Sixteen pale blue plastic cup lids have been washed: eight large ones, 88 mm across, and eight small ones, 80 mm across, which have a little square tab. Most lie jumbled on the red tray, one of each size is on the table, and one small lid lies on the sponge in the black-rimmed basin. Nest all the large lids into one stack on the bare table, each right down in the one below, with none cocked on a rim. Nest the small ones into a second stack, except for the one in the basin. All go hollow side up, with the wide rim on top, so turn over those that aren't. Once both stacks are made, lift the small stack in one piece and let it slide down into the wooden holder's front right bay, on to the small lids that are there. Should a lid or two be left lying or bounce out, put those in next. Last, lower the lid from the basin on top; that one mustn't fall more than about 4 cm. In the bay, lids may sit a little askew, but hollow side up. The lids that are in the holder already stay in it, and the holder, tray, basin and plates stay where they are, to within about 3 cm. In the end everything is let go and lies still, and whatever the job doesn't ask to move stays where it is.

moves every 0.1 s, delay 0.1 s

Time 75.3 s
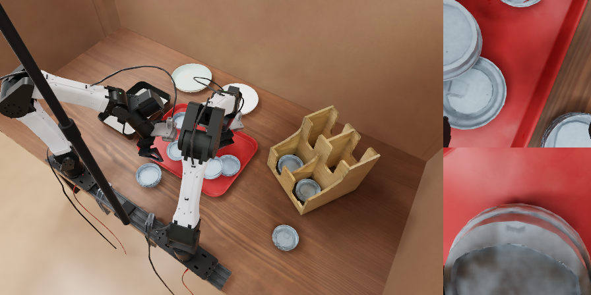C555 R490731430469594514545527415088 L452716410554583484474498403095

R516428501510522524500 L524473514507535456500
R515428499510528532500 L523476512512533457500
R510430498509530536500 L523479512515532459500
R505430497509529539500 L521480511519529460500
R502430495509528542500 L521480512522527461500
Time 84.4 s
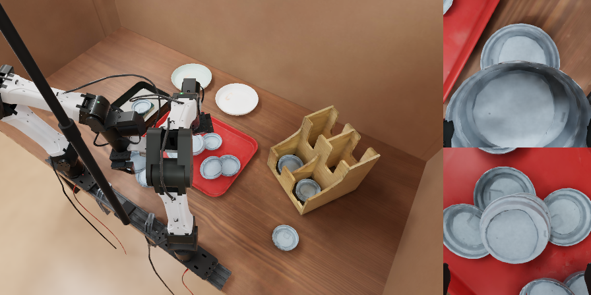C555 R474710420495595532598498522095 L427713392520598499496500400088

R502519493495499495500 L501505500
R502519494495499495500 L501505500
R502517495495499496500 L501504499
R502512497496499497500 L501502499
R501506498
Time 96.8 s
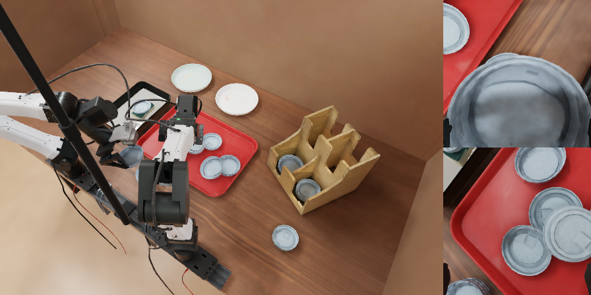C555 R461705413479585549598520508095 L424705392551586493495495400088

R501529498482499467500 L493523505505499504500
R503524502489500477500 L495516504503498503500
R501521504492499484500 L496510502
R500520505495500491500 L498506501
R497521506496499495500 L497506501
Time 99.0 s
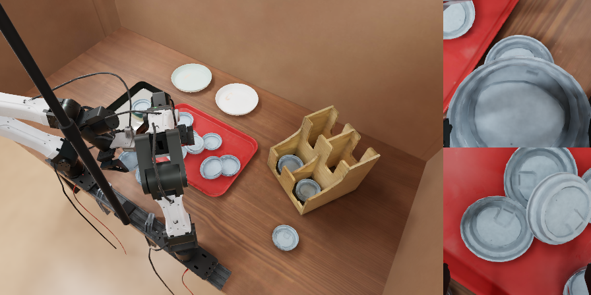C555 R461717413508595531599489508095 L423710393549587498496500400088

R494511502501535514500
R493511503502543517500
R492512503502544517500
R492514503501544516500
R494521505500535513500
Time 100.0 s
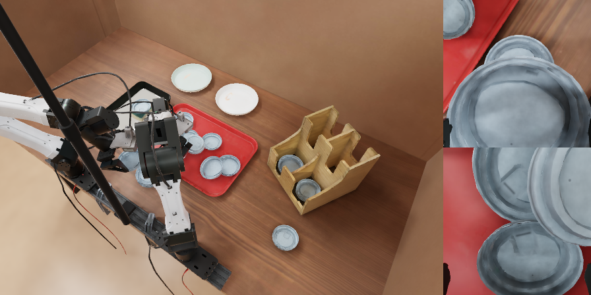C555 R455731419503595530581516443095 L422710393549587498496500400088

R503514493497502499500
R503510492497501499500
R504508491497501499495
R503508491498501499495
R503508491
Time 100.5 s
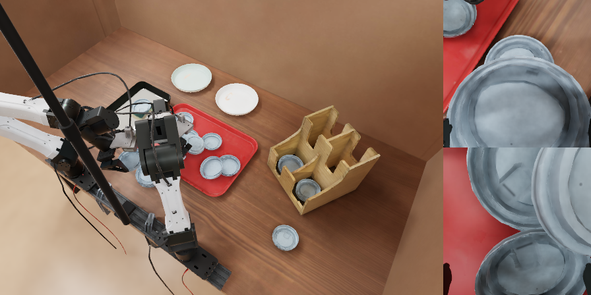C555 R455733419503595530580516443091 L422710393549587498496500400088

R504508491497501499500
R503506493
R503504496
R503503496499500499495
R502502498499500499495
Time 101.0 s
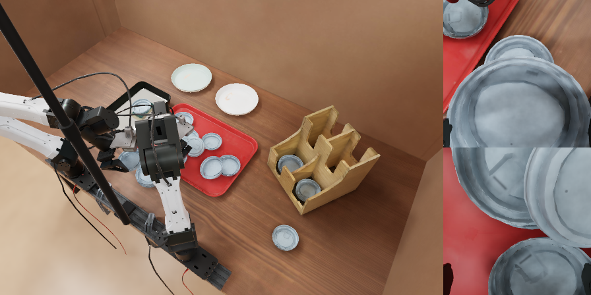C555 R455734417503596528580515442089 L422710393549587498496500400088

R502501499499500499494
R502500501500500499494
R500483507503500500494
R498465513507500500494
R505451506507502501494 L506506500500501501500
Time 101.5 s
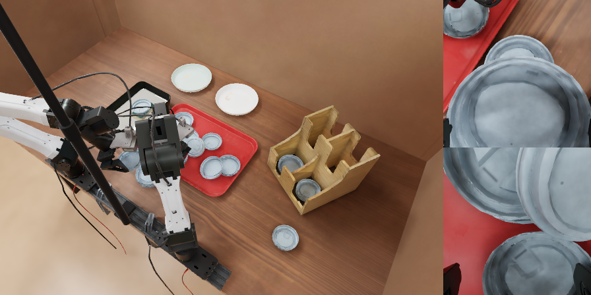C555 R456735415504597524580511441077 L422710393549587498496500400088

R511438501508503502494 L512513499500501502500
R531446483506508503494 L517519499500500504500
R548461470504512503494 L516523500500500506500
R559479454500515504494 L517523499500500506500
R559489444496514504494 L517522499500500505500
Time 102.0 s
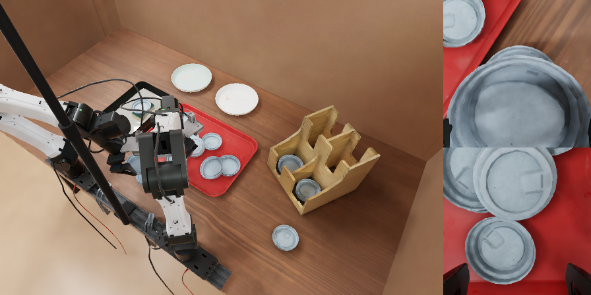C555 R470720404506597524571512431066 L429718393544590498496500400088

R557490444496512505494 L512519499500500505500
R556489446498511504494 L508516499500500505500
R555489449499510504494 L506513499500500504500
R554489450500509503494 L505512499500500504500
R555489451500508503494 L504511499500500504500
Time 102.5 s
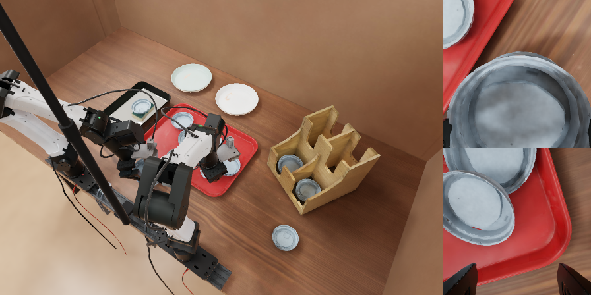C555 R496718379506599513550508414055 L432726392536593498496500400088

R555489451500507502494 L504512499500500504500
R555489451500506501494 L505506499
R556487453500506500494 L504501499
R560485456500506499494 L505498499
R563485457500506498494 L505497499
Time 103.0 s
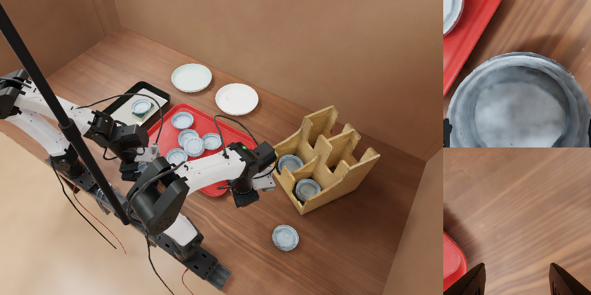C555 R520716355504600506528505404043 L432730392532595498496499400088

R562486456500506498494 L505498499
R562486455499506497494 L505498499
R552489463499505497494 L505498499500500499514
R543492470499503497494 L504497500500500499508
R529498481499501497494 L512480500500500496505
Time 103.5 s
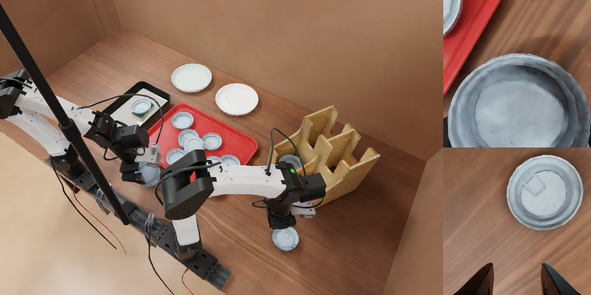C555 R542715338503600504513503401032 L432730392532595498496499400095

R520502488499500497494 L520462500500500492500
R513506493500499496494 L532457514502496498500
R512508495500499496494 L540461527504492505500
R506506496500499498494 L550472542507488512500
R501505496499499500494 L553482551509485516500
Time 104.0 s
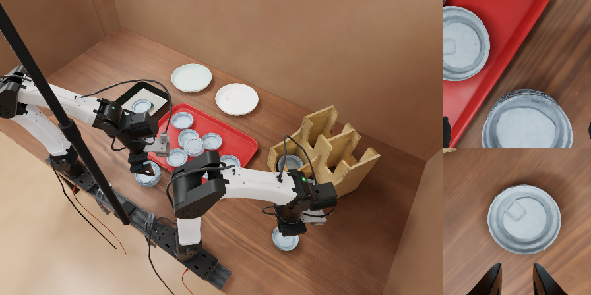C555 R546718336505600503513503401021 L445716397527596502502501400095

R501501497500500499494 L555485555512484516500
R502500497500500499494 L555484556513484516500
R502500497500500499494 L546488550512485513500
R502499497500500499495 L539492544511486509500
R502499497500500499495 L523500531509490506500
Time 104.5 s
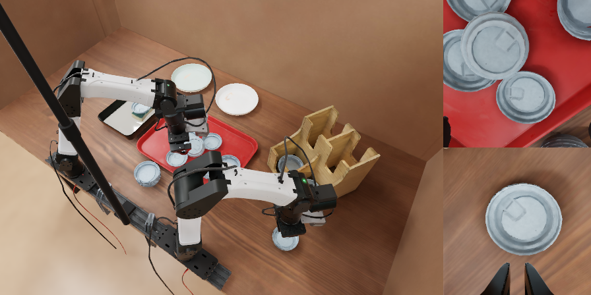C555 R546718336505600503513502401010 L467711414505599515516514402095

R501499498500499499495 L514507523507493504500
R501499499500499499495 L503512515505495503500
L499515512503496503500
L495511510502497503500
L495509509502497502500
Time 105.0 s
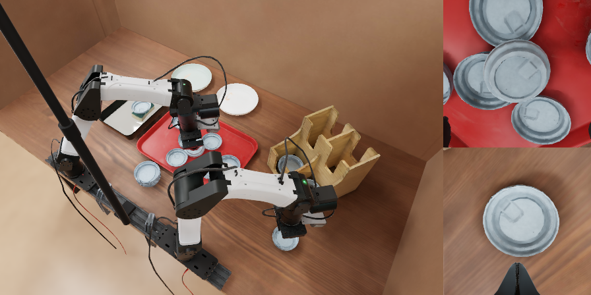C555 R546718335506600503514502401000 L473714419501598521521520404095

R500499500500500499507 L494508508502497503500
L492508508501497503500
L492508508501498504500
R501498500 L492508507501498504500
R501498500 L493507506501498503500
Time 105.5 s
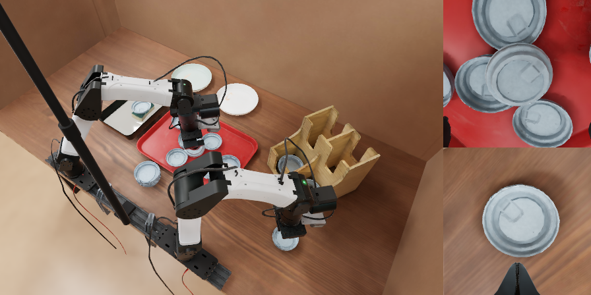C555 R546719335505600503514502401000 L473714420501598522522521405095

R501498500 L494506503
R501498500 L497503502
R501498500
hold
hold
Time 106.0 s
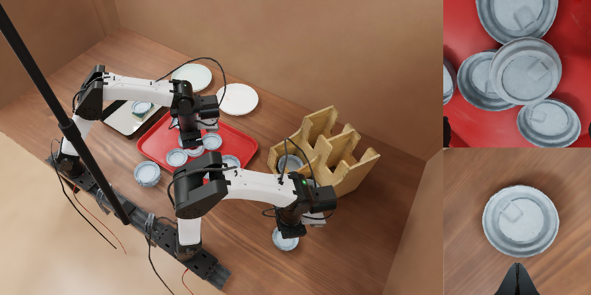C555 R546719335506600503514502401000 L471716421498597523523522405095

hold
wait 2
L501507501504509503500
L502514502509517506500
L502525503510520507500
L501532503509520508500
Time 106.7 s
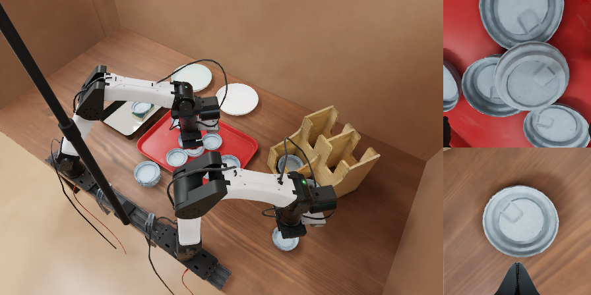C555 R547718335506600503514502401000 L472720423498596528515528405095

L500531500506515507500
L500527498504511505500
L501515497502507503500
L501506496501506502500
L502501495501505501500
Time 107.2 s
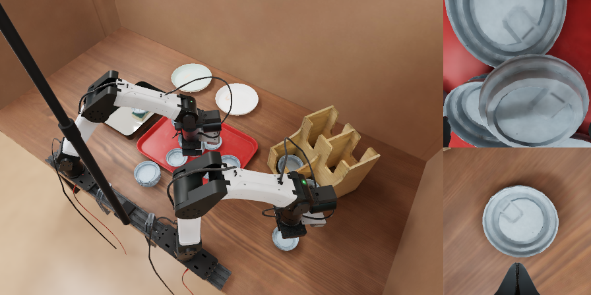C555 R547718335506600503514502401000 L472730424495594533504533406095

L503500495501504500500
L503501495500504500500
L503501495500504500500
L501501495500503500500
L500501497
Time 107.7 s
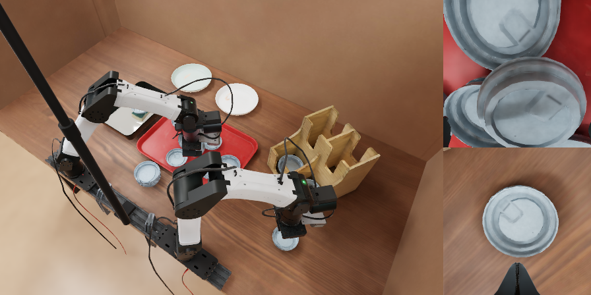C555 R547718335506600503514502401000 L472730423496594533501534406095

hold
hold
L501504501
L502509501
L501513500
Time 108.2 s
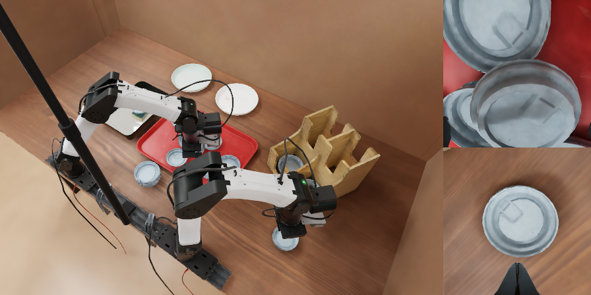C555 R547718335506600503514502401000 L473731423498594534501534406095

L499516500
L498513500
L498508500
L499504500500500501495
L499503500500500501495
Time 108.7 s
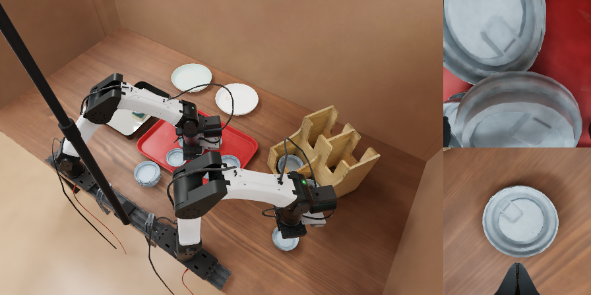C555 R547718335506600503514502401000 L473734423497594534501534406093

R495494512507502499540 L499503500
R490488523513504497540 L500503500
R481479544526507496540 L500502500500500500495
R472474562536509497540 L500502501500500500495
R465470578545508501540 L500502501500500500494
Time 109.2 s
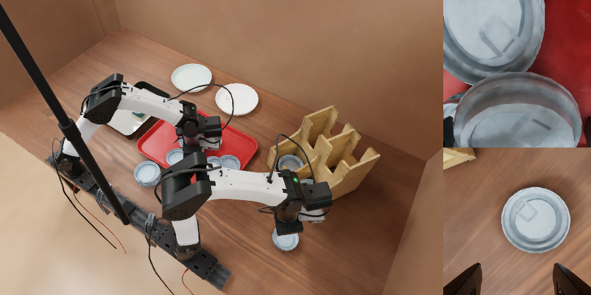C555 R544712342516597519510518402071 L473735423497594534501534406086

R461467586550507506525 L499502501500500501494
R458466588551502514510 L499501501500500501494
R454465589551498520500 L499501501500500500494
R452463587548492526500 L500501501500500500494
R448462584546486531500 L499501501500499500495
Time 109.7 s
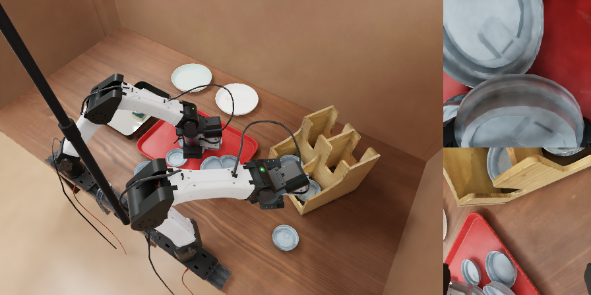C555 R534697374516569570507570429095 L473735423497594534500534406079

R448461581540480536500 L506483501501500497495
R445463578535474540500 L513466501502500494507
R448466573527470541500 L516449500497499487500
R451462567523468539500 L519435498492498478500
R459467552517472533500 L519432497482496467500
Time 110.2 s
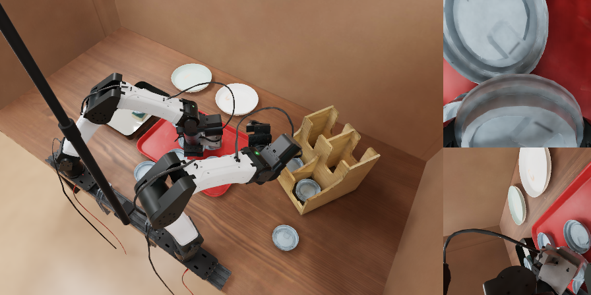C555 R519683406475529592497595469095 L475730423501595532501532405079

R462476538510477529500 L518434498475494459500
R469489523503484524500 L513444499470497458500
R473497517499488519500 L509455493467501459500
R476506513497492516500 L510457487467507459500
R477512512495494513500 L511453484468512457500
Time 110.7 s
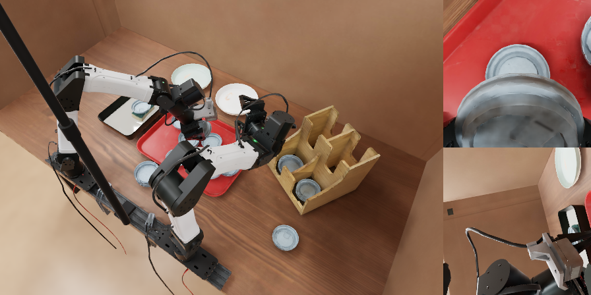C555 R511673417455510589487598483095 L482714428552585508517498402079

R481518507493495513500 L514446483472518455500
R488517504493496510500 L514443483475522454500
R492516503495497508500 L513441482481529456500
R493515503495497507500 L510442481486534458500
R493515503495497506500 L509448482493538461500
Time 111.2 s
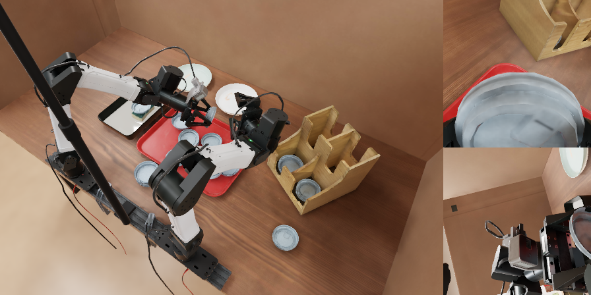C555 R508674418453509588482596480095 L492694431592533478485479403079

R493515503495497506500 L505460482497539466500
R494512503497498504500 L503465484499534472500
R496507501498498503500 L502462487501529476500
R497503500 L497471489500520487500
L495482492498513497500
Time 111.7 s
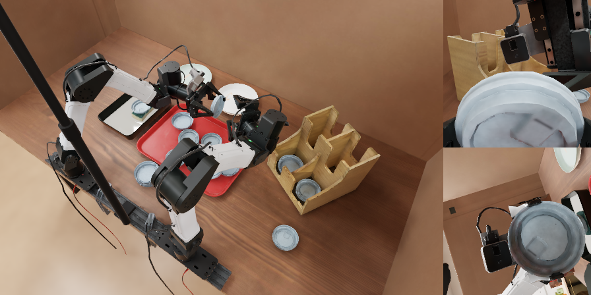C555 R506678419451511587478594476095 L497684428585497447447497415079

L494486495498508500500
L496485498500506498500
L497485500500504498500
L498485501501504498500
L498488501501503498500
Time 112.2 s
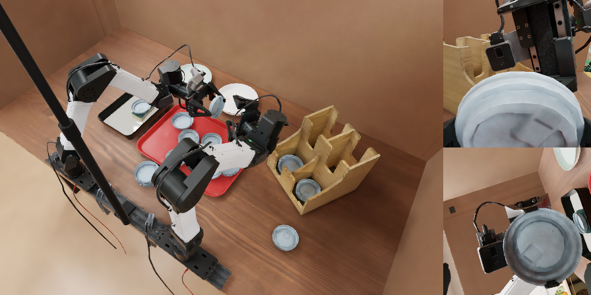C555 R506678419450510586477594475095 L496683427582496443442495418079

L498492500
L499496499
L499496499
L500496500
L500496500
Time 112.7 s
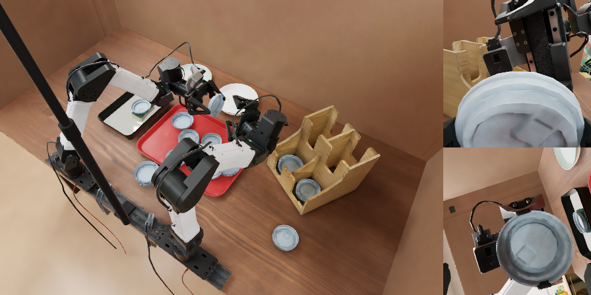C555 R506678419450510586477594475095 L496681427580496441441495420079

L500496500
L500497500
L500497500
L500497500
L500497500
L500497500
L500497500
L500497500
L500497500
L500497500
L500498500
L500498500
hold
R490501502500497501500
R479502504499493502500
R469503506498490503500
R465504506497490504500
R471504508497493501500
R476506509497496500500
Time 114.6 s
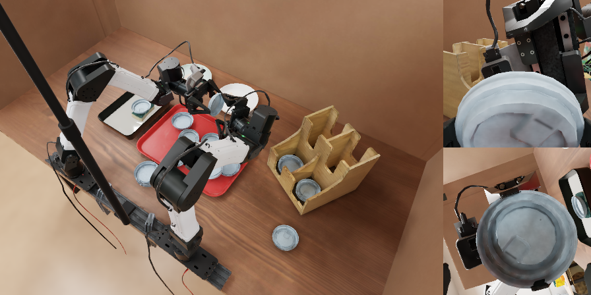C555 R495678421441511580478593471095 L496681427580495441441496420079

R492507512498503497500
R506508515498510493500
R514509516497514492500
R517510517497516492500
R514506513498512494500
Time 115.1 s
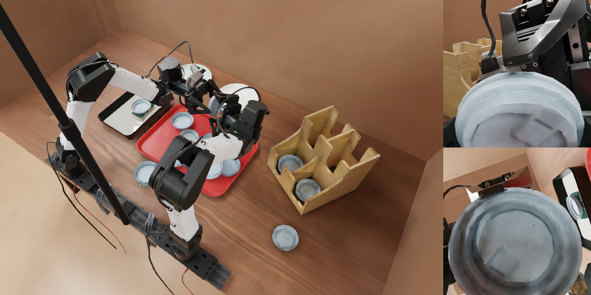C555 R492681426444517581481593468095 L496681427580495441441496420079

R511504508499509496500
R508502505500506497495
R506501503500504498495
R505501502500503499494
R504501502500503499495
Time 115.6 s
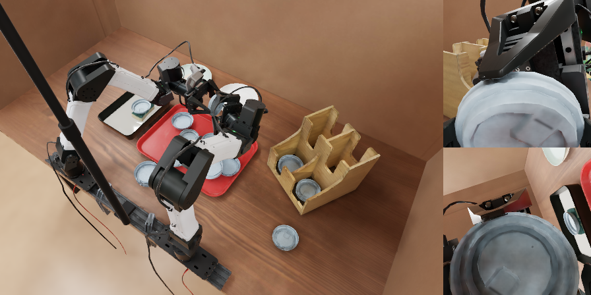C555 R493682428449519584482593469089 L496681427580495441441496420079

R503501502500502499494
R502502501499502500494
R501501501500501500494
R500501500500500500494
R500501500499500501494
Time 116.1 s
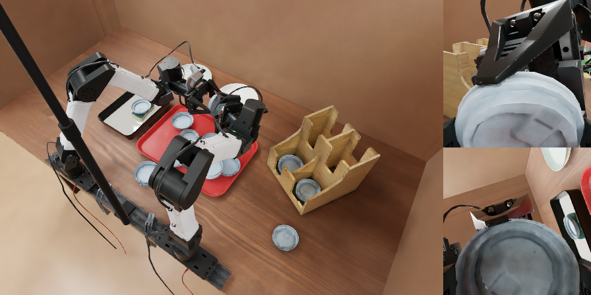C555 R494682428451519585483594469081 L496681427580495441441496420079

R499501500499500501495
R500501500499500501495
R500501500500500501507
L500500499500500500517
L500500500500500500517
R505500489 L489502508499499501509
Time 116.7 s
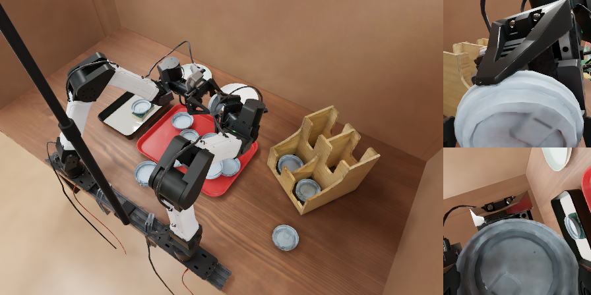C555 R494681428451519585482594469080 L496681427580495441441496420094

R511498478499500499500 L478503516499498502500
R520501459497506492500 L469513524493490514500
R527498446499511482500 L464525525487483526500
R531498436500517470500 L468530522487476531500
R536506432497521462500 L474529523490471531500
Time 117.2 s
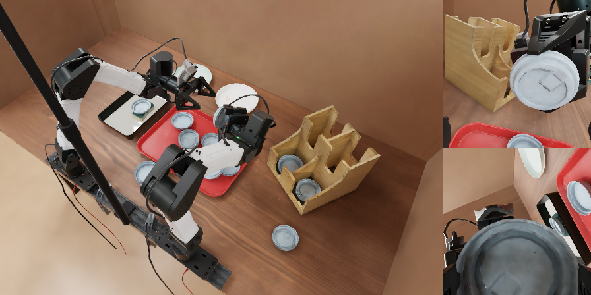C555 R500685415460529587480590461080 L486684434586507450454472416095

R539517429491523459500 L477533526495469534500
R542521429485522458500 L477538529496469539500
R543524428479519460500 L477540532501472542500
R544524426474517461500 L480533537506474542500
R544525424469514464500 L481527538511479543500
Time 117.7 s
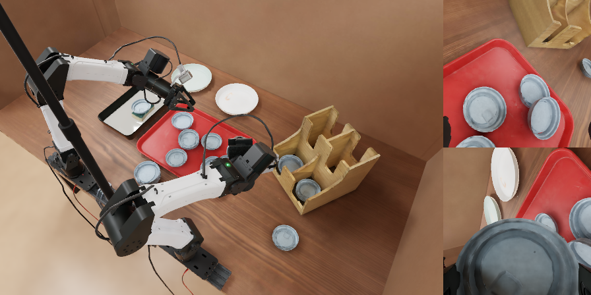C555 R515693383508556582505582443080 L472697441578559479517447417095

R542526422465511468500 L479530538511483546500
R541526421461507473500 L480539535511489550500
R540525420459504477500 L478549532511493553500
R539521422458501482500 L481548530511497547500
R538518423457499487500 L484544528511499540500
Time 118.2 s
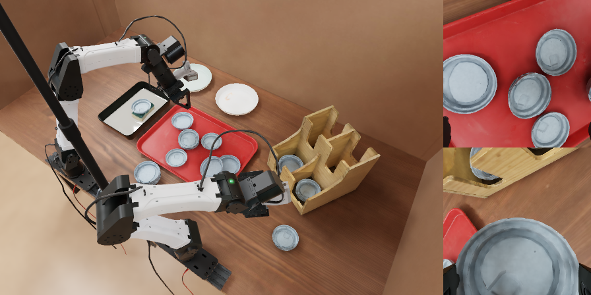C555 R530705353536581546512545412080 L462704450527596493555478419095

R532512437464498491500 L488539522509500528500
R525509449470498493500 L492536515506500520500
R517507466480498494500 L494534508503500514500
R514506477487498494500 L497534504502501510500
R508509485492499496500 L498530500500501508500
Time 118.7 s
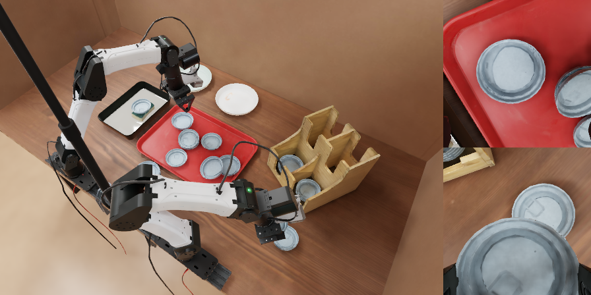C555 R539711337542589518516513402080 L460711456505600500558497418095

R502515489495500499500 L497527498499501507500
R498513492497500501500 L497526497498501506500
R497508493 L497526496498500506500
R499503494 L497526496498501507500
R499502494 L496526495497501507500
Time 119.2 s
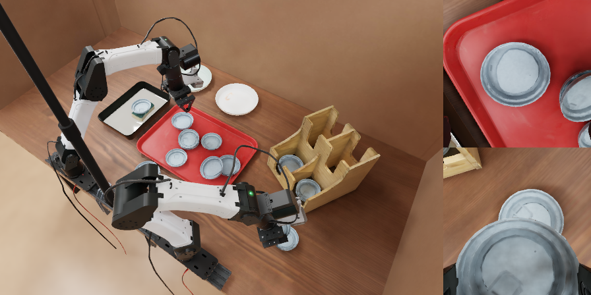C555 R539715335542590516517509402080 L460712457505600502557499418095

R499502495 L496523496498500506500
R499502495 L497515497498500504500
R499501496 L499505499
R500500497
hold
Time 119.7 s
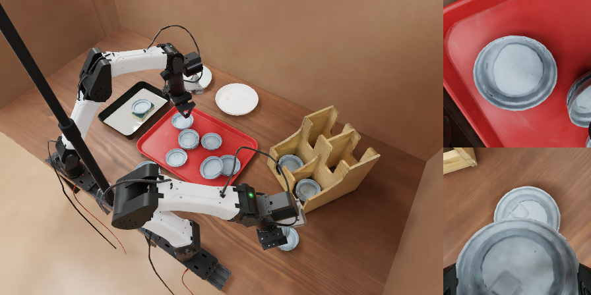C555 R539715334542590515517508402080 L459718456499600499557500418095

hold
hold
hold
L501503501500487500500
L501506502500475500500
L501510502500462500500
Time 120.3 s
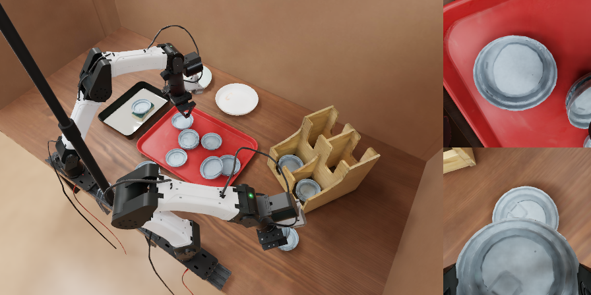C555 R539715334542590515517508402080 L459718456499600499564500423095

L500513502500454500500
R508507501 L498517501500453501500
R516514501 L497520501499453501500
R520524501 L496526501499462502500
R519529501500500503500 L496530500499471502500
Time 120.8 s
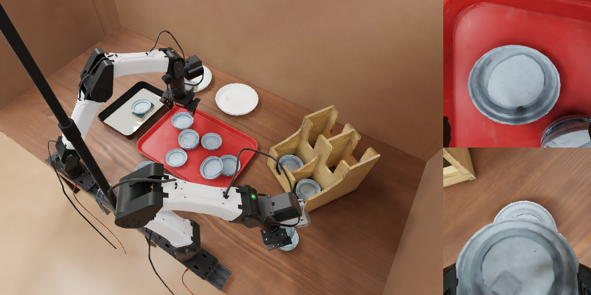C555 R545717334545588515517508402080 L460724457500600500594500467095

R515529501500500504500 L496530500499482502500
R511528501500500505500 L495528500499490502500
R505526500500500506500 L495521500500495501500
R502523500500500506500 L495516500500497501500
R500521501499500506500 L496509500
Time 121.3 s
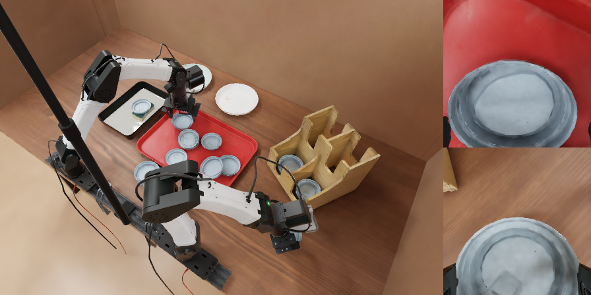C555 R550727334542589514516508402080 L460734456500600500598500481095

R499522501499499506500 L496505501
R499516501499500505500 L497505501
R498511501500500504500 L497505501
R499506500 L497505501
R499506501 L497505501
